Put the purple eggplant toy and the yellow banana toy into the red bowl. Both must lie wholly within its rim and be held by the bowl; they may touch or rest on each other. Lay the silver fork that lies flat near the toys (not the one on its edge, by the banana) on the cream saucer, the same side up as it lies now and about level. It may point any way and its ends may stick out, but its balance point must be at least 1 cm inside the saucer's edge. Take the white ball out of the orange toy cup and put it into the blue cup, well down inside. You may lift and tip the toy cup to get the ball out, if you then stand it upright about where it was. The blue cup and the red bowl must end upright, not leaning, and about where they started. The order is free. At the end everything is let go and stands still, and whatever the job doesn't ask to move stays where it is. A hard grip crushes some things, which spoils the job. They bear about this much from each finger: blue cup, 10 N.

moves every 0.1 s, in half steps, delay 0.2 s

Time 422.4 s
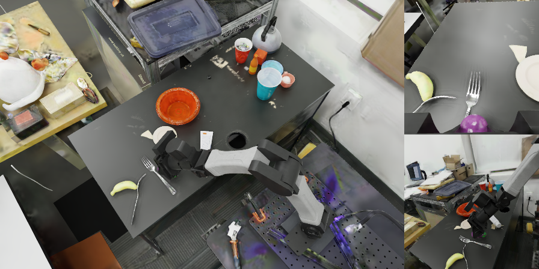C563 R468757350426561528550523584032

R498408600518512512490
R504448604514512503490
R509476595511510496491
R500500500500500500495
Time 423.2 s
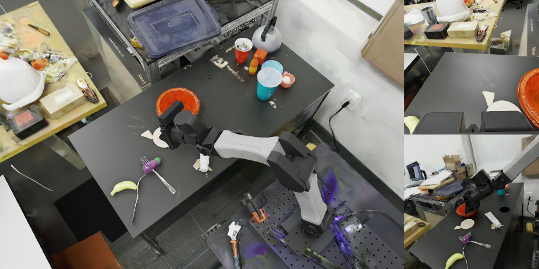C563 R469737370422547542556520581007

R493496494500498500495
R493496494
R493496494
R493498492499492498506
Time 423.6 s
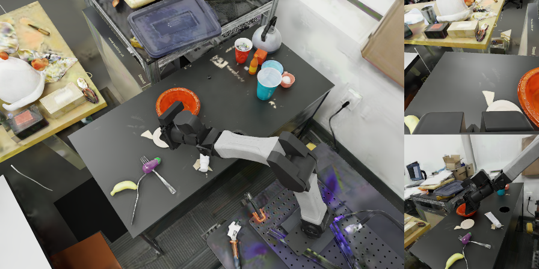C563 R469737370422547542556520581000

R492500490500486496506
R490504487503474492509
R492508484504464488508
R494516483504454483510
R495528482505448479506
R501544485506446476511
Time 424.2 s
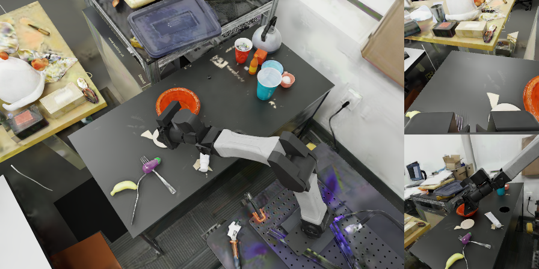C563 R466734367418547533545516588010

R505562481504446473506
R510576475504444471511
R511576472504444471506
R509568473506444472511
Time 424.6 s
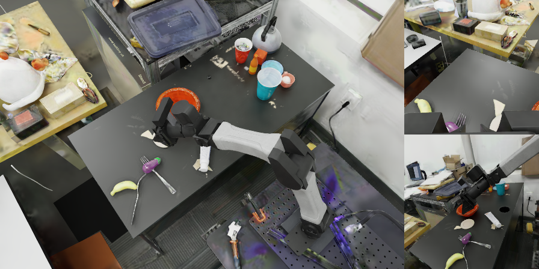C563 R465733367415550518525507597022

R510562477508444476506
R510560477508444477511
R513562478508444477506
R515564477508444477511
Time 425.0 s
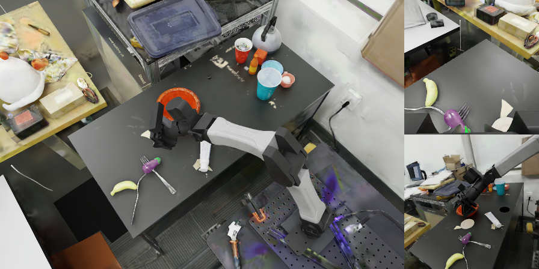C563 R464735364418557501500499600035

R517564476509444479506
R518564474509446479511
R518564476510446481506
R517562476511448483510
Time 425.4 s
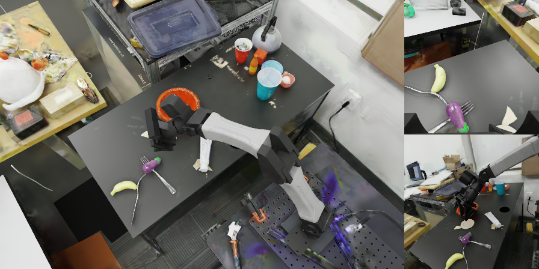C563 R463738362423562487475490596047

R517562476509448484506
R517558476507456484507
R517554476503462486500
R519550478498474488500
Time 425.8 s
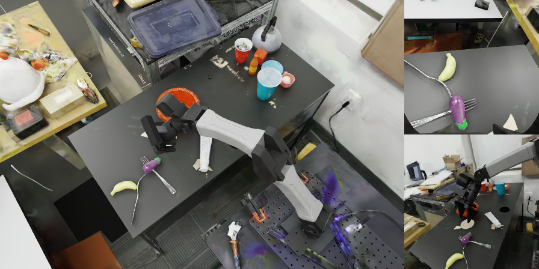C563 R463740361429567477454482587057

R516546481494484490500
R513542484493490492500
R510540487491492493500
R508540488491494493500
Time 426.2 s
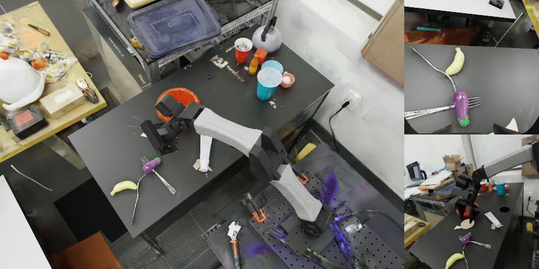C563 R464742360433569473447481583059

R508540488491494493500
R506536489493496492500
R504524494494498496500
R501506497
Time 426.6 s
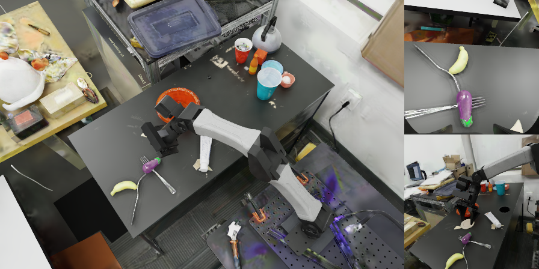C563 R465746359435570469444485582059

R496492501
R495490504
R495492504
R495492504
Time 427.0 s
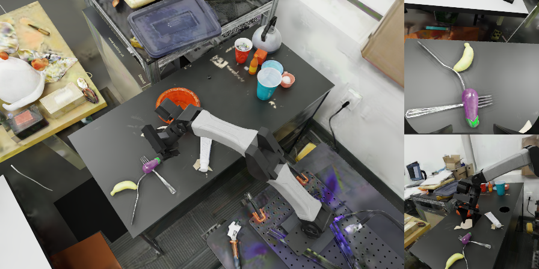C563 R466748358437570467444487582059

R497494503
R497494503
R497494503
R497494503
R497494503
R497496503
R497496503
R499496503
R499496503
R499496503
R499496503
R499496503
R484506498503500503500
R471516492504498505500
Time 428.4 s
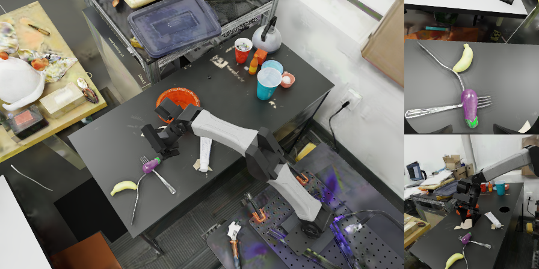C563 R465747358436570468444486582059

R459528488505498507500
R455540483504498505500
R453550478501496504500
R460560475
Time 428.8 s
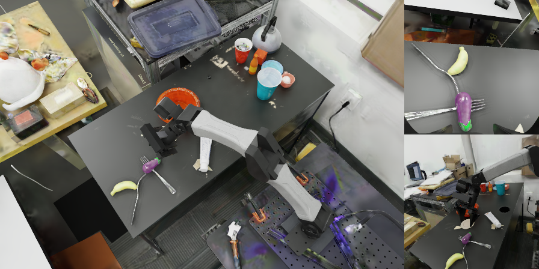C563 R461746359432567470444480581059

R469554482499498498500
R477546485
R479536491
R481536490
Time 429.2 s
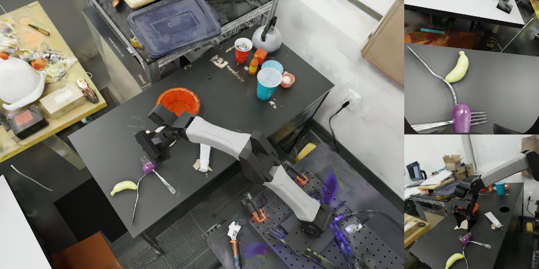C563 R457751356432566468442479579059

R482540488
R485546484
R487548484498502494500
R490542487498502494500
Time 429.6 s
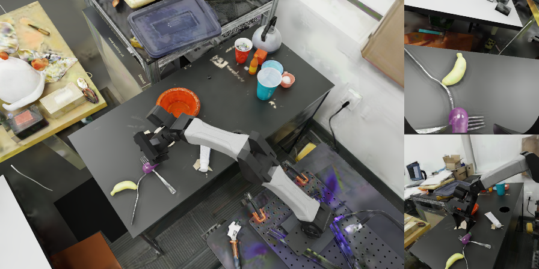C563 R454752356431565469443477579059

R494538490498502494500
R499540492499502492500
R501540491499502492500
R501542491496502491500
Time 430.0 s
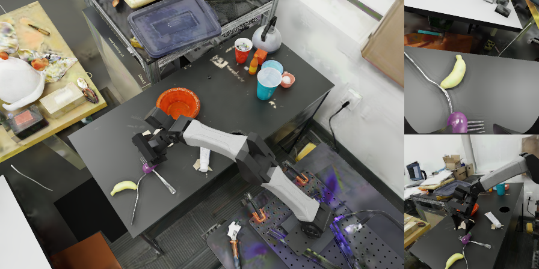C563 R453752355430564469443476579059

R502542489496502491500
R503538490496502491500
R502522493500502494500
R501506497
